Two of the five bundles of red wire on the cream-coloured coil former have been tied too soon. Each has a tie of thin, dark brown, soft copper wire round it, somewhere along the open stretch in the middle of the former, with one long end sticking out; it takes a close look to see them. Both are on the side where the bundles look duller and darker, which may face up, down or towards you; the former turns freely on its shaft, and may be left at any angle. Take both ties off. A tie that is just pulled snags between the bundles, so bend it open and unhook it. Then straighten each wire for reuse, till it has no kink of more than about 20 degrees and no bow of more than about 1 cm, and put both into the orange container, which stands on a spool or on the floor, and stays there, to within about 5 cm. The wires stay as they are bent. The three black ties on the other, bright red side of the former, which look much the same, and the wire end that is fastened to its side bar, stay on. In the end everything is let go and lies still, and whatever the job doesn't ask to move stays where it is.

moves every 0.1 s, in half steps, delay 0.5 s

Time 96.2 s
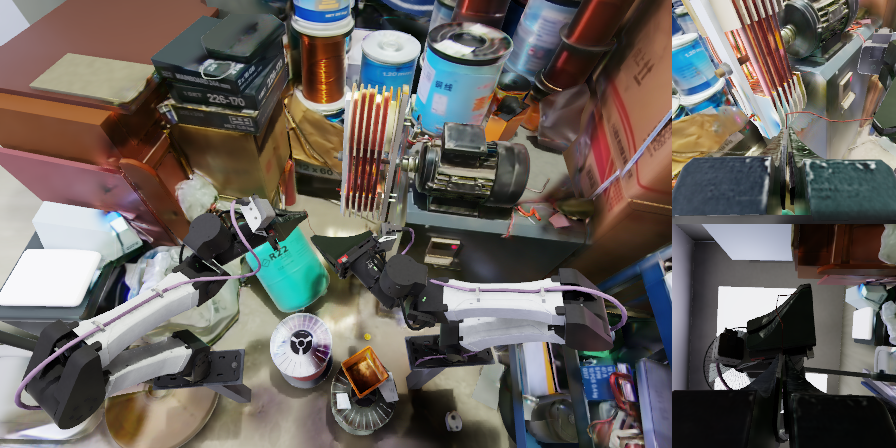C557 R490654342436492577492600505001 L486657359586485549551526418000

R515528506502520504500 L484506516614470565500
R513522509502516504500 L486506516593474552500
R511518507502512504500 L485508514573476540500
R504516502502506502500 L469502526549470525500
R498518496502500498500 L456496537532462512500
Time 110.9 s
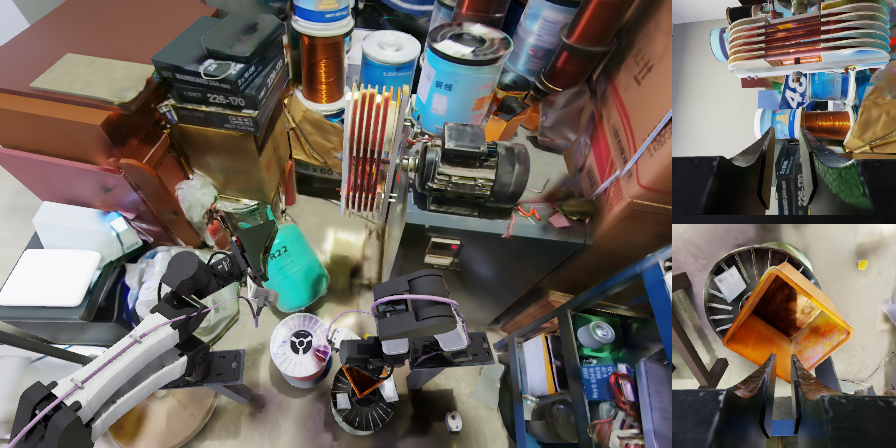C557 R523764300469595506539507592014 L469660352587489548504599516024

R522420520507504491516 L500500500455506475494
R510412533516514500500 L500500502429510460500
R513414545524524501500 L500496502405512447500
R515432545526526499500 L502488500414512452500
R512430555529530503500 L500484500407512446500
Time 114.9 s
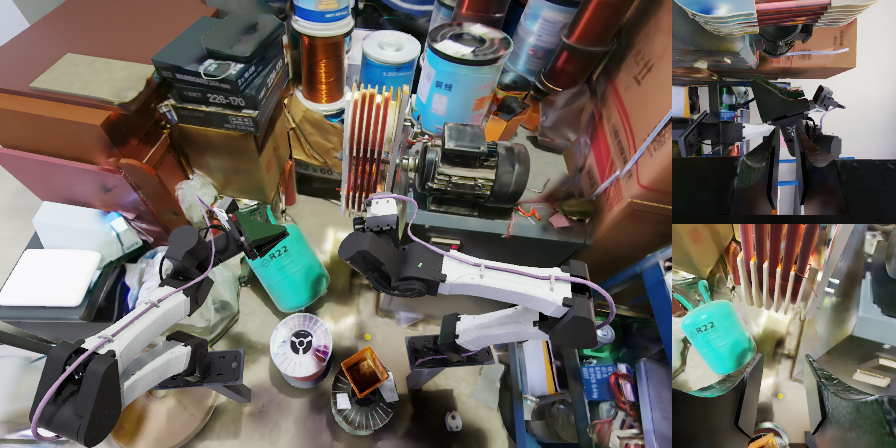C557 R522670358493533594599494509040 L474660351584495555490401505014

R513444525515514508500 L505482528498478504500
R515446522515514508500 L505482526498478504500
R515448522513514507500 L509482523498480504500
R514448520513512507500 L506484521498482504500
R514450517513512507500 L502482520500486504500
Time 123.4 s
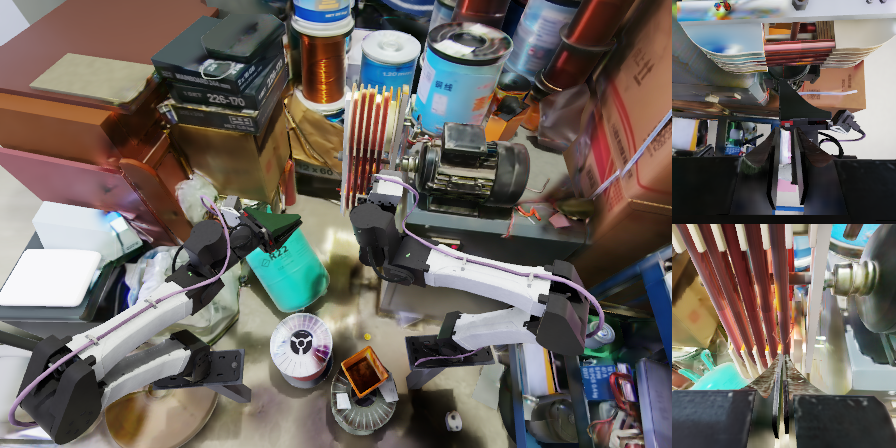C557 R523660375509509599599507490001 L480659359569504572497400508014

R493494491500494504500
R493498493500494502500
R494500497
R496502498
R498504502
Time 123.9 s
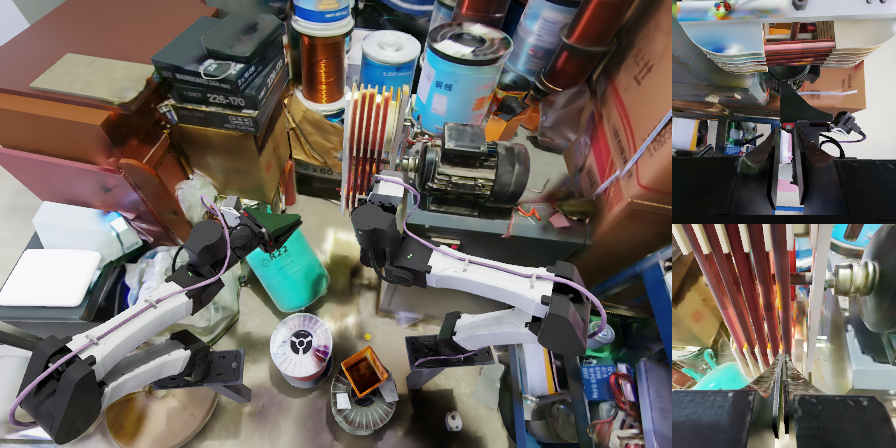C557 R523659374507509599599508492001 L480659359569504572497400508014

R500506502
R500504502
R500506502
R500504502
R500506502
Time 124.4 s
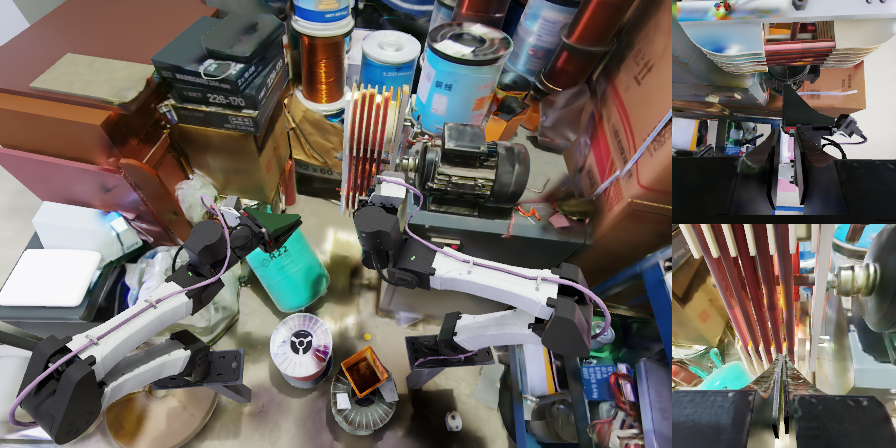C557 R522657372505508600599510494001 L480659359569504572497400508014

R500504502
R500504502
R500504502
R500504502
R500504502
R500504502
R500504502
R500504502
R501504508500502498500
R501506512500504498500
R502506518500506498500
R503506522498508496500
R504504520498508496500
R504498520500508498500
R504490520500508498500
R504486518500508500500
R504484516502508502500
R504484514502506502500
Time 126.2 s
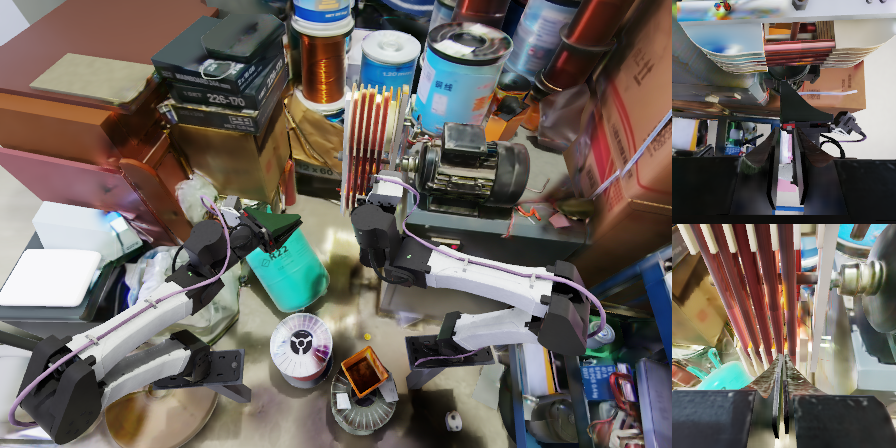C557 R522659374506509599599509493001 L480659359569504572497400508014

R503484512502506502500
R503484510
R503480508505506526500
R503480508507510547500
R503480508512512583500
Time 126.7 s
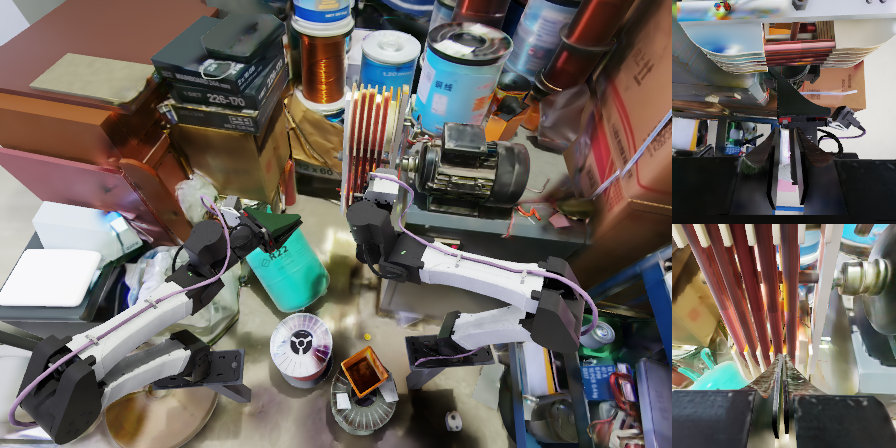C557 R522661376509510599599507491001 L480659359569504572497400508014

R505480506515514609500
R506482501517516627500
R506486499518516635500
R504486502518516639500
R504486504518516641500
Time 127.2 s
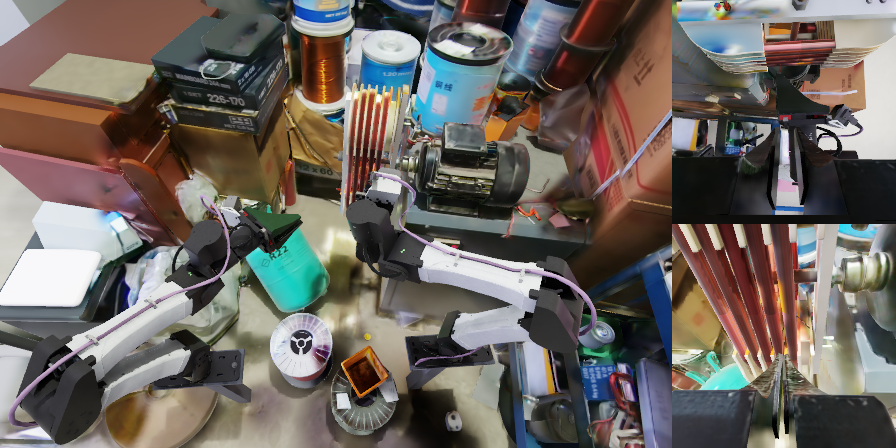C557 R522661377510510599598516488001 L480659359569504572497400508014

R502486504519514633500
R502484502518514625500
R502482502516510601500
R502480502511508581500
R502480502508506555500
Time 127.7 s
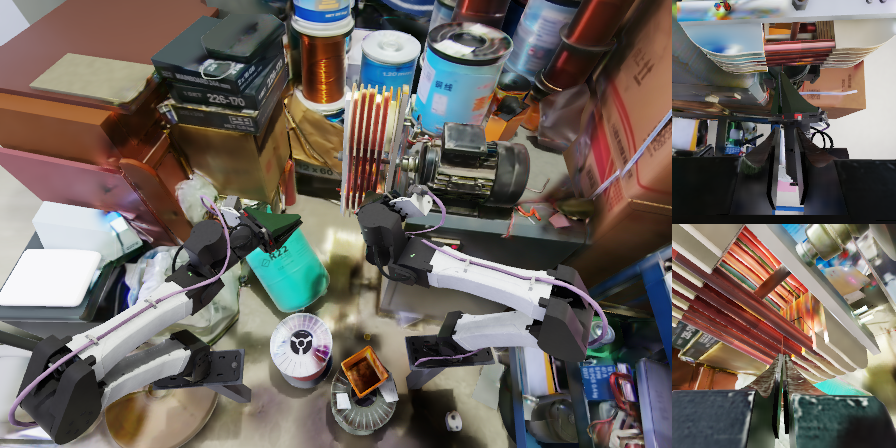C557 R522661377512510599562577485001 L480659359569504572497400508014

R502480500508504537500
R502484500507502523500
R504486500504502516500
R504486502503502512500
R504486502503502510500
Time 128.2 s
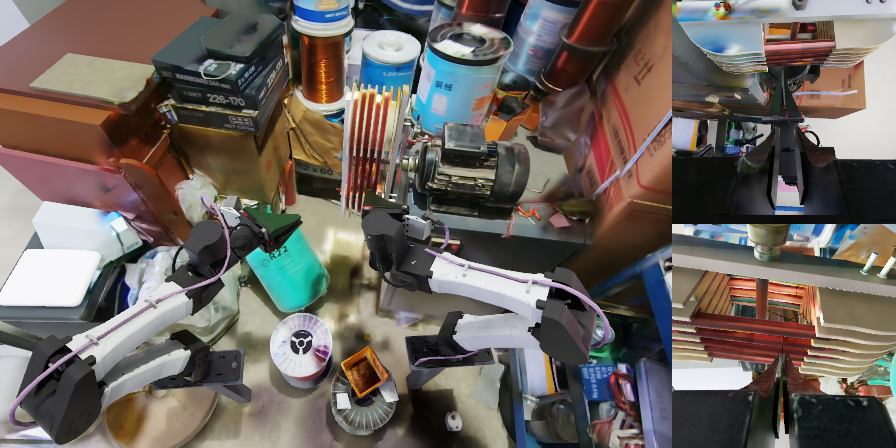C557 R521661378513510599507599489001 L480659359569504572497400508014

R504488500503500508500
R502488500503500506500
R502488500
R502492500
hold
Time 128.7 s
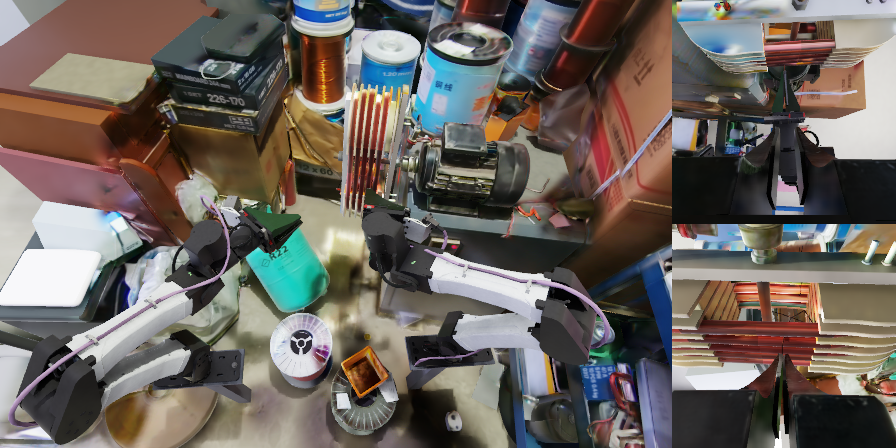C557 R521661378513510599497599490001 L480659359569504572497400508014

hold
hold
hold
R502500500502502514500
R502500500503504528500
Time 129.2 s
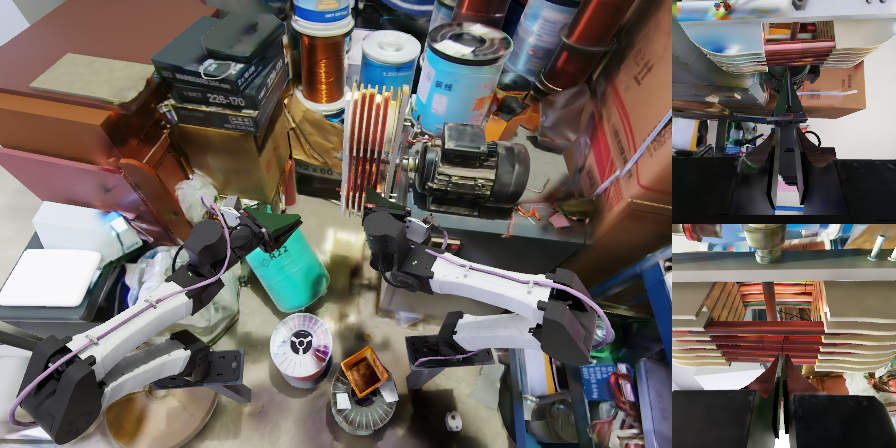C557 R521659378513509599494599491001 L480659359569504572497400508014

R502500498503504526500
R500502496502502518500
R499504490501498510500
R500506486503496506500
R499506476503494506500
R499510470502490504500
R498512462500488502500
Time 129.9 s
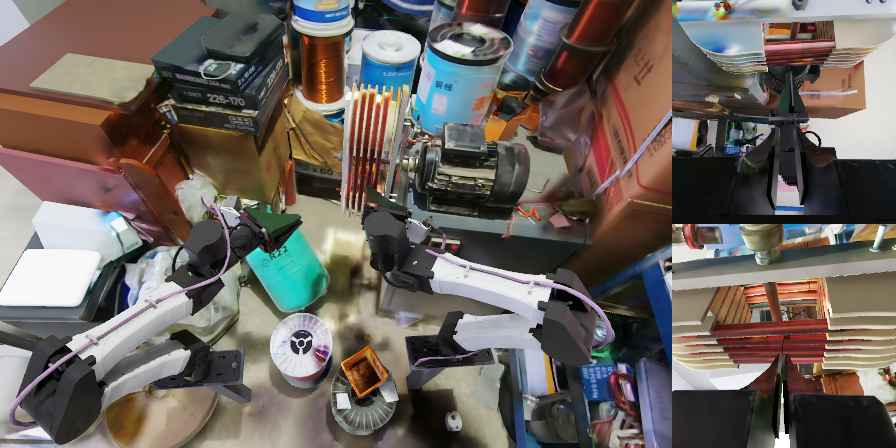C557 R521658378513509599484598493001 L480659359569504572497400508014

R501512456502486504500
R498512446502490500500
R497516440
R489516439501496492500
R489522439502496486500
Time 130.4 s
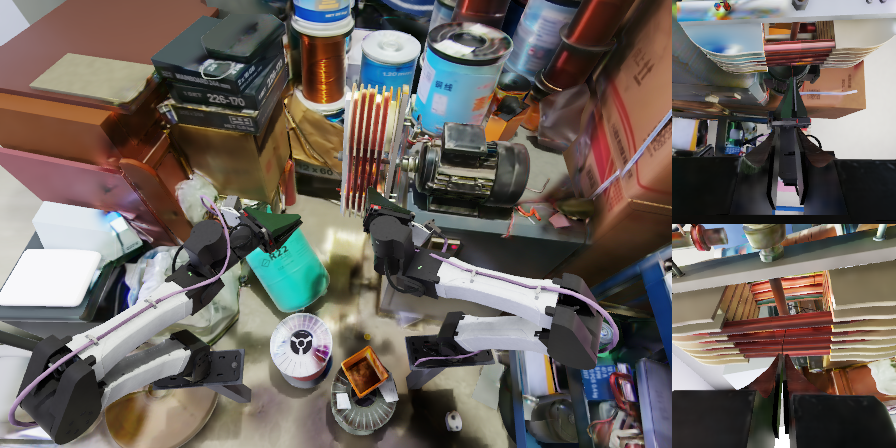C557 R522656375509507599478597495001 L480659359569504572497400508014

R481526460506486481500
R471524479508476479500
R455514495512466479500
R437506497514456478500
R429506498514450478500
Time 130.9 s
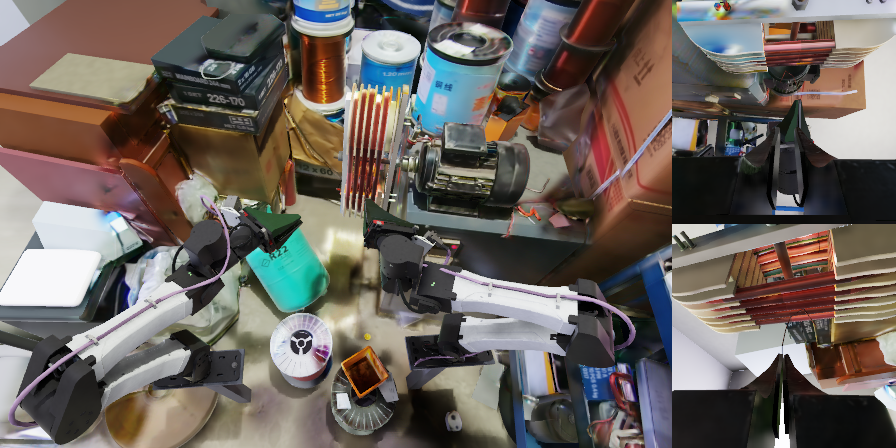C557 R519654364497504600472596495001 L480659359569504572497400508014

R423510493514444478500
R416516492513442476500
R414520488513442476500
R432522486510454481500
R438516485510458483500
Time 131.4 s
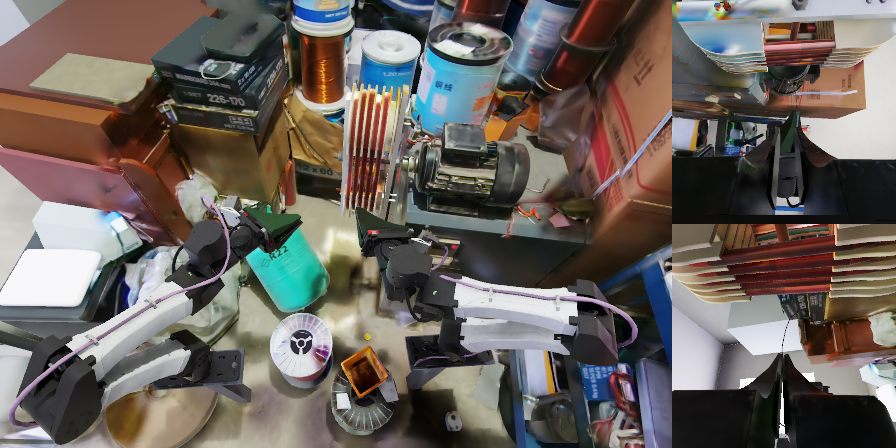C557 R513654360481499598479598497001 L480659359569504572497400508014

R446508486511462487500
R449506492511464489500
R457500491509470491500
R463490490509474495500
R467484492510478497500
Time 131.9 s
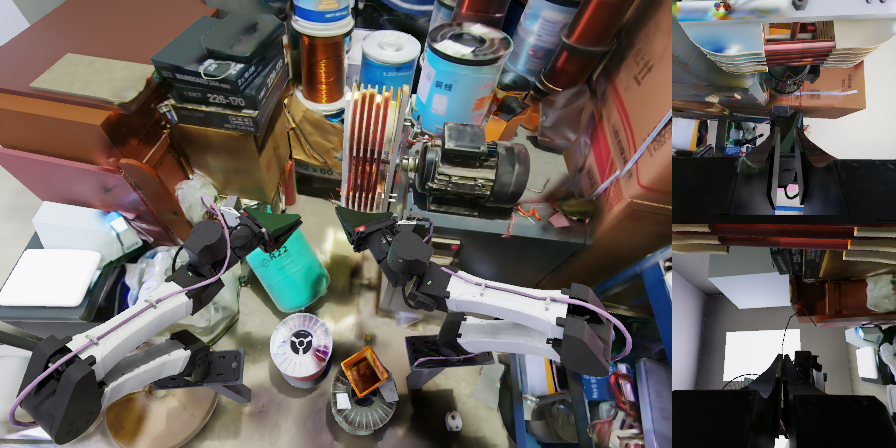C557 R502654361453496588488599498001 L480659359569504572497400508014

R470482497510480497500
R472482499510482497500
R474484499510484497500
R474484499510486499500
R480484500508490499500
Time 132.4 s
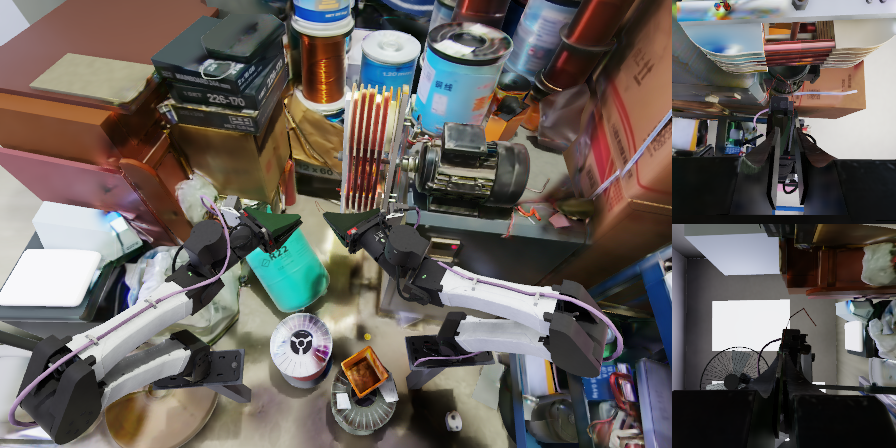C557 R495658359438498578495600499001 L480659359569504572497400508014

R486484504508494501500
R490482503506496501500
R493484505506498501500
R493486507
R495486507
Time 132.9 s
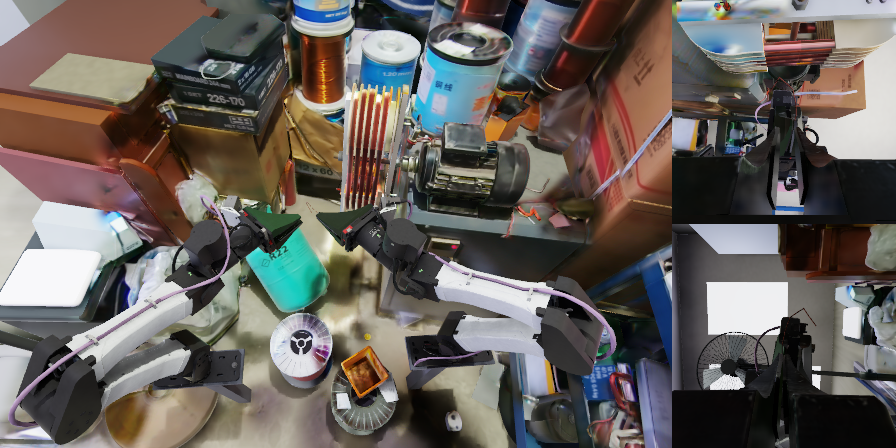C557 R492657359430498572497600500001 L480659359569504572497400508014

R495488507
R498492502
R498496502
hold
hold
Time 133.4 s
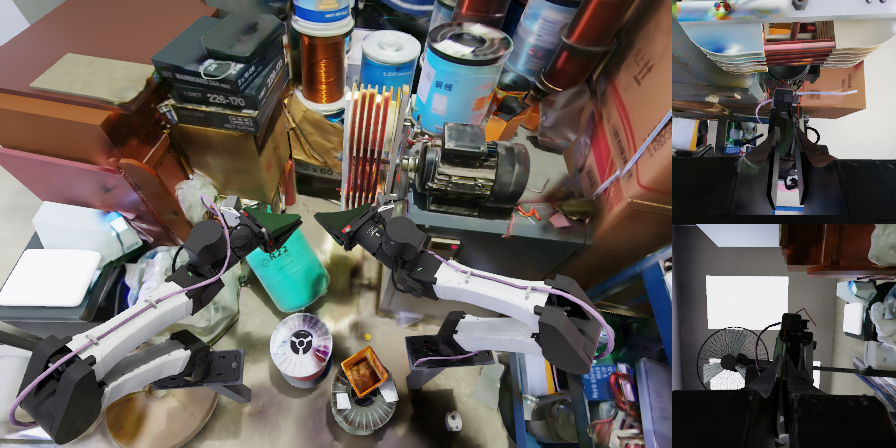C557 R491657358428497570497600501001 L480659359569504572497400508014

hold
hold
L500500500518500518500
L500500500536500536500
L500498500555500556500
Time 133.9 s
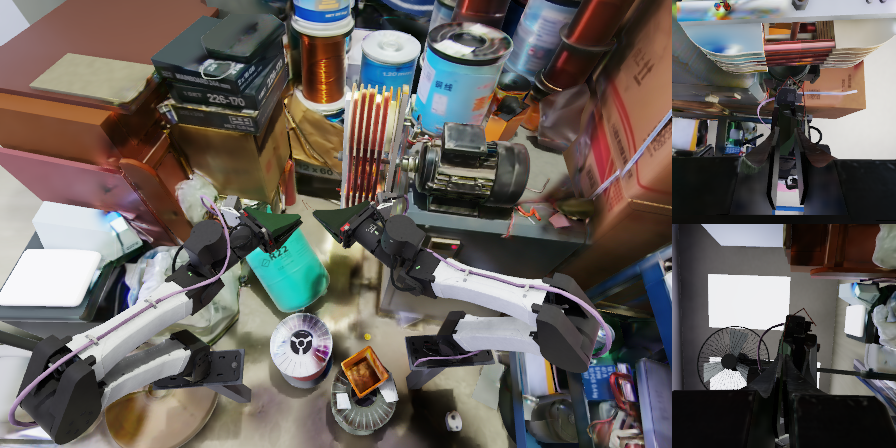C557 R490655359428495570496600503001 L480659359569504572497400508014

L500498500569500571500
L500502498560500566500
L498510498549498557500
L495516507533506539500
L495516513519512524500
L498514514510516513500
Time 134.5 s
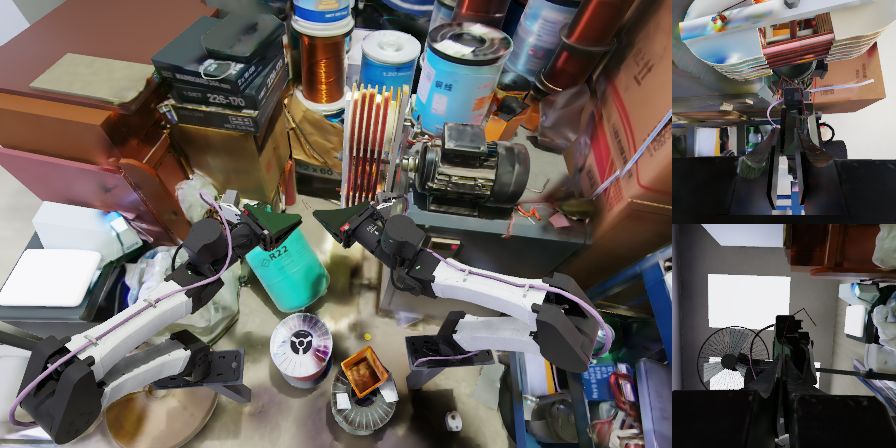C557 R490655359428495570496600503001 L481658359569502572512401492014

L504512514507520507500
L507502507508524503500
L509492507510524501500
L507488505510522499500
L506486503510522499500
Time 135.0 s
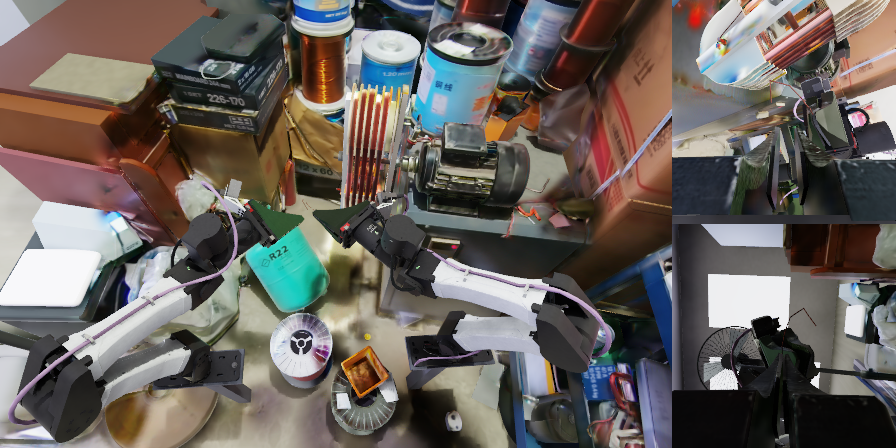C557 R490655359428495570496600503001 L481660359571503570535412468014

L504488500510516499500
L502488498508512499500
L500488496508506499500
L498490500506504499500
L496492502
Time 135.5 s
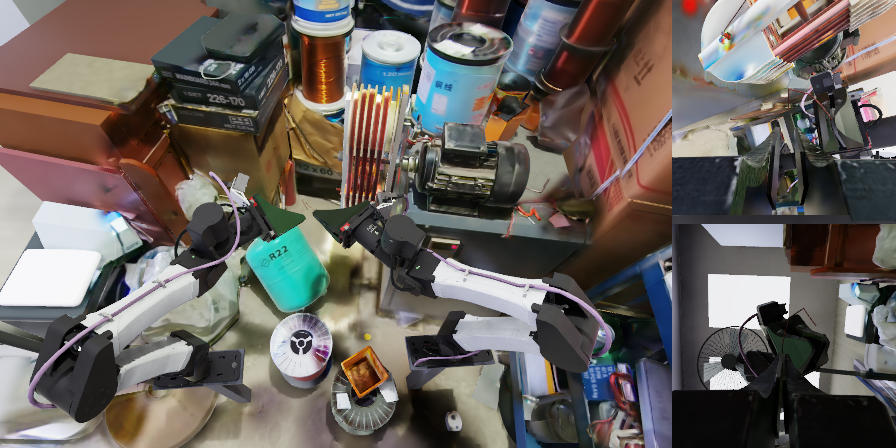C557 R490655359428495570496600503001 L482663362578505562533412465014

L496494502
L496496502
L498496502
hold
hold
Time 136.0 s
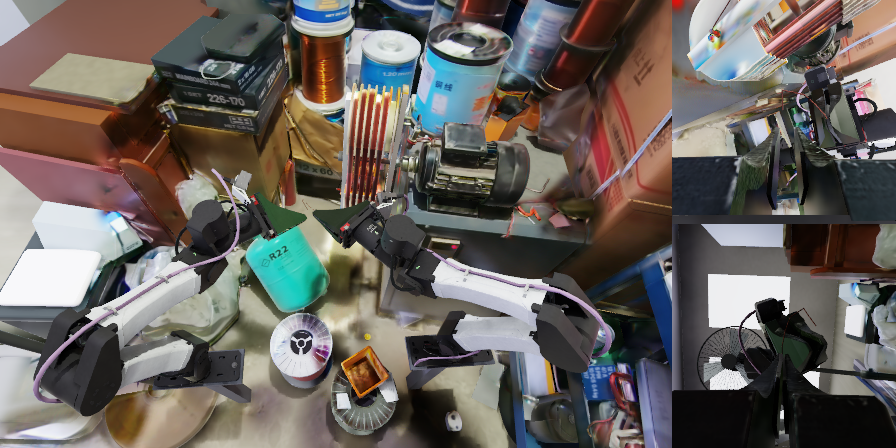C557 R490655359428495570496600503001 L483662362581502558530412462014

hold
hold
hold
R497500494
R493500489500496500500
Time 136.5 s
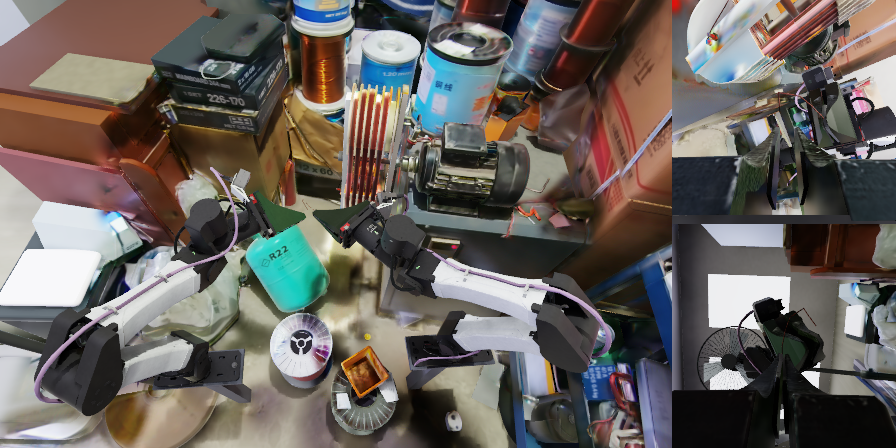C557 R490655359428495570496600503001 L483661362582501557529413460014

R488500481500494500500
R485500476500492500500
R483500472500490500500
R483500472500490500500
R487500477500492500500
R488500479500494500500
R490500483
R492500485
R495500489 L500502500500500500486
R495500489 L500502500500500500486
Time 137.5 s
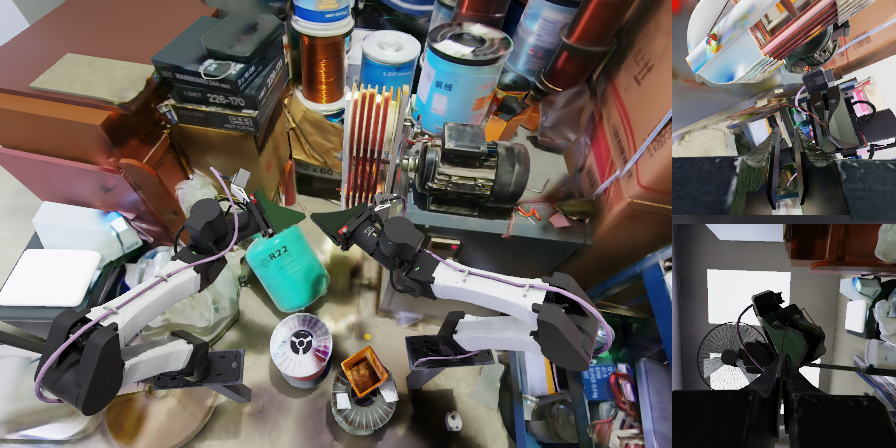C557 R489655357427495568496600503001 L483661362582501557529413460014

R495500489 L500502500500500500495
R495502489
R495502491
R495502493
R499500490 L500500500520500514500
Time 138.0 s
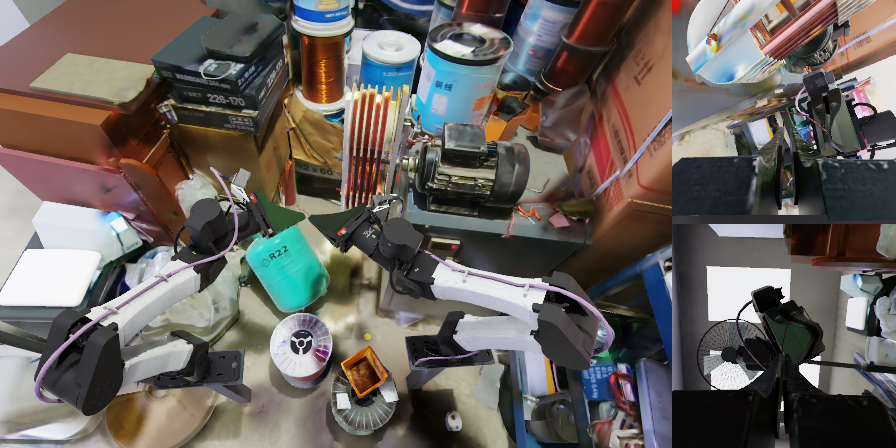C557 R488655356426495567496600503001 L483661362582501557529413460003

R501498488500502500500 L500502500541498527500
R506498481500506502500 L500500500572498548500
R512496479500510502500 L500496500594498564500
R520498478500514502500 L500494498609496574500
R526508481500516502500 L496492498616494579500
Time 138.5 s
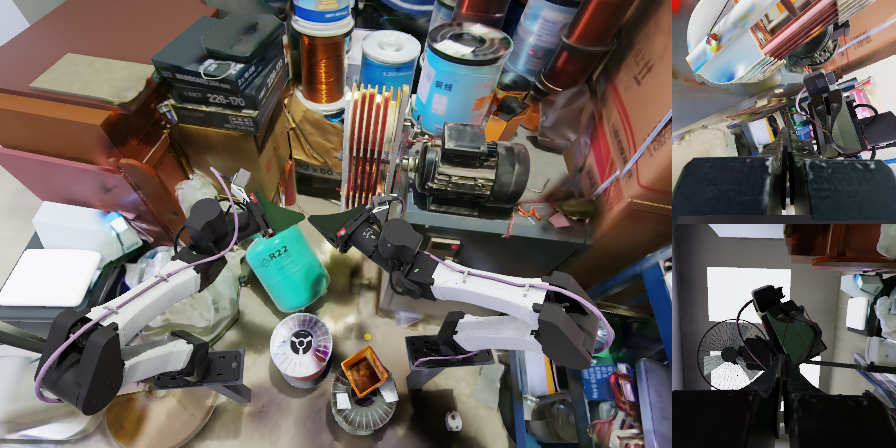C557 R487655355426495567496600503001 L483662362582501557530414459000

R531526486500520498500 L492498501618492581500
R533540492497524494500 L490502503618490583500
R533540492500524496500 L489504505619490585500
R536536494502526498500 L488508503619490585500
R536540498502526500500 L486512504619488587500
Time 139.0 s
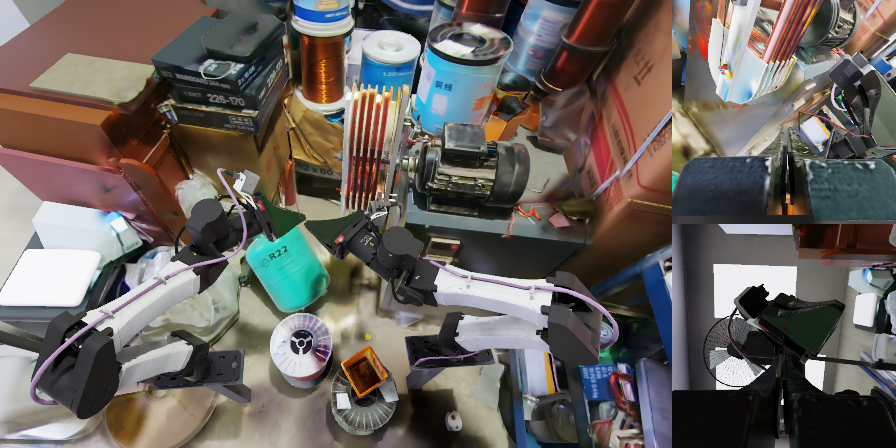C557 R486651349426491566492600505001 L483662362583499555549454426000

R536538498502526500500 L484520502619488587500
R534538502502526502500 L484524502619488587500
R533538504502524502500 L484516502621490587500
R529538509502524502500 L488502499616492577500
R523542511502522500500 L490494497609494570500
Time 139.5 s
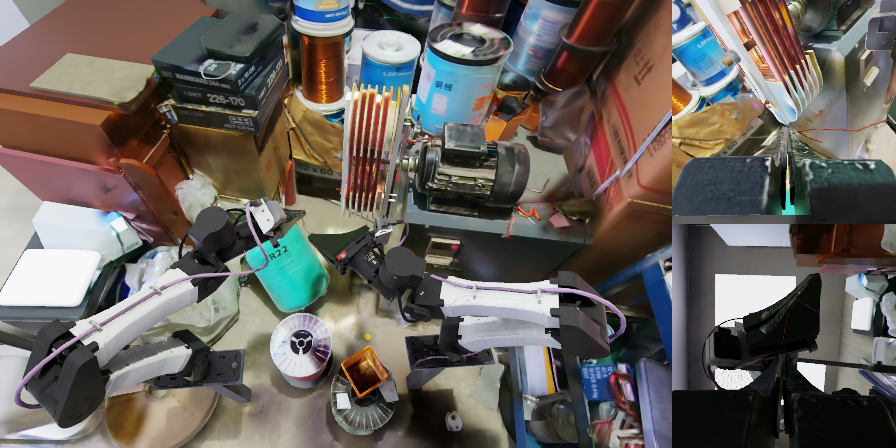C557 R488656343431492572493600504001 L484660362584496554551539423000

R519540512502520498500 L492496497587494554500
R519534512502516498500 L494498497567494543500
R513528507502508496500 L481496510543484527500
R506528501503502494500 L467496524526474515500
R504530500503500492500 L468502522513476509500
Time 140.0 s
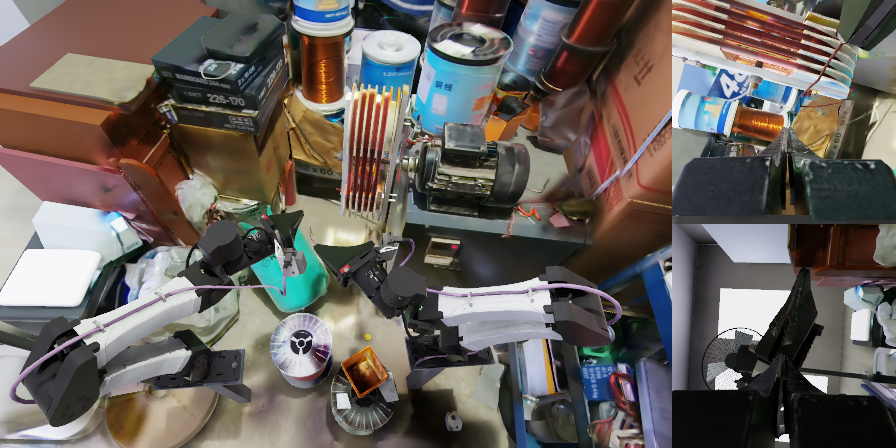C557 R491661340438490578491599505001 L483664364584501554515595474000

R504536496503498490500 L465506524506474503500
R504536496501498488500 L461506525504474502500
R504534496501498488500 L459504527502472500500
R504534496501498488500 L462508522500476500500
R504534498501498488500 L466508520500480498500
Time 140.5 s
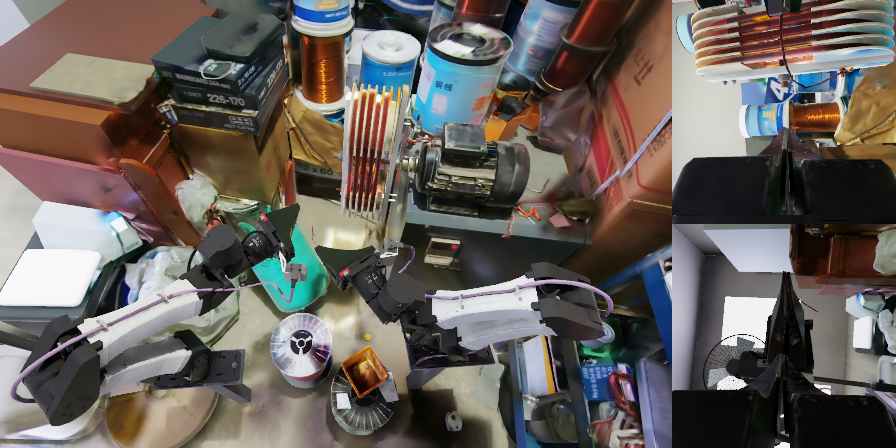C557 R492662340441488580489599506001 L480660365582498558495599509000

R504536498501498488500 L470508518500482498500
R504536498501498488500 L470508516500482498500
R504536496501498488500 L473508513500482500500
R504536496501496488500 L471508513500482500500
R504536496501496488500 L471508513500482500500
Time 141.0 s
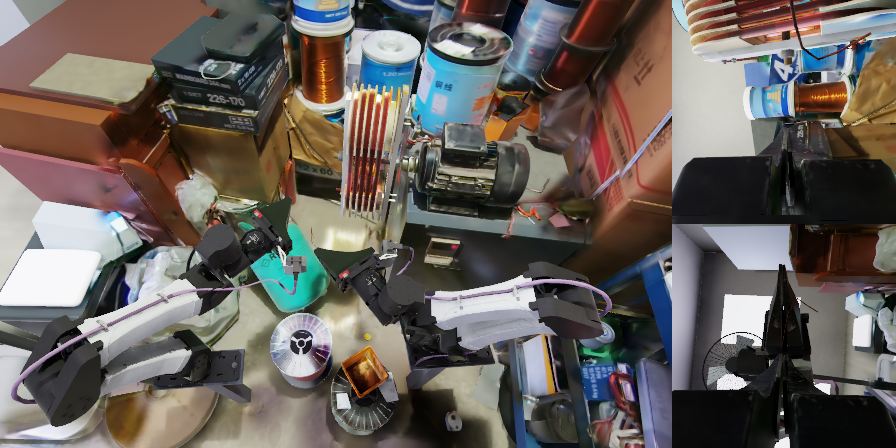C557 R491663340440488579489599507001 L476659369574496567494599512000

R504536498501498488500 L475508511498486498500
R504536500501498488500 L481510506498490500500
R504534500501498488500 L486510504498492500500
R504534500501498488500 L488510503498494500500
R504528500501500490500 L488510501498494500500
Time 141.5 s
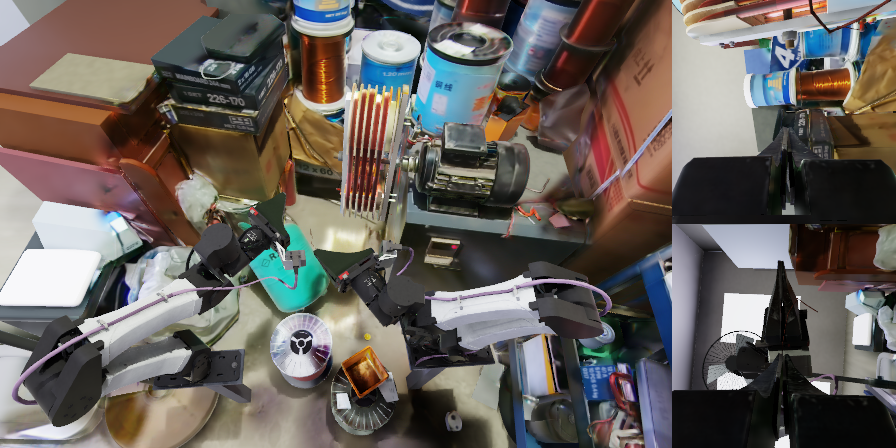C557 R491663339440488579489599507001 L472658372569495572494599513000

R504518502501500492500 L490510501498494500500
R502512502 L492510501
R502506502 L494510501
L496508498
L498504498
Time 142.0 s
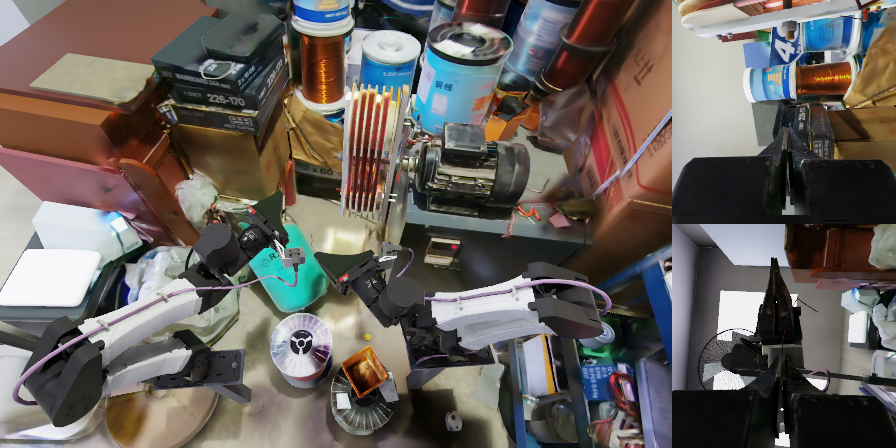C557 R491665338439490578491599506001 L471657373567495574493599513000

hold
hold
hold
hold
hold
